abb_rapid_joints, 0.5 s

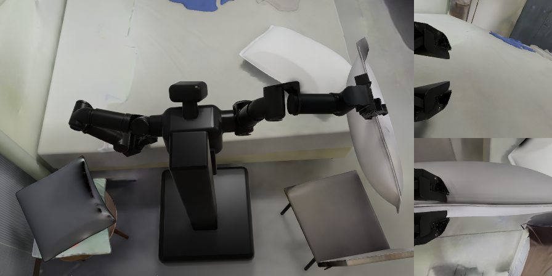R joints -25 -168 91 -90 -82 -5 49, -28 -791 546, 24 -49 -84, -3 -87 50, 17. L joints 51 105 -31 -141 17 19 69, 243 312 103, 87 -14 -47, -48 -36 -80, 45. Camera -817 -131 1953, 46 4 -89, -3 -100 -6
T_ROB_R: MoveAbsJ [-25.3,-167.8,91.5,-90.2,-82.1,-4.7,48.5], vmax, fine, tool0;
T_ROB_R: g_MoveTo 17.2;
T_ROB_L: MoveAbsJ [50.7,104.7,-30.7,-140.8,16.5,19.2,68.8], vmax, fine, tool0;
T_ROB_L: g_MoveTo 45.1;

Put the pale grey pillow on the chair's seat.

T_ROB_R: MoveAbsJ [-18.6,-170.5,93.5,-98.7,-94.6,13.6,37.3], vmax, fine, tool0;
T_ROB_R: g_MoveTo 0.3;
T_ROB_L: g_MoveTo 45.4;
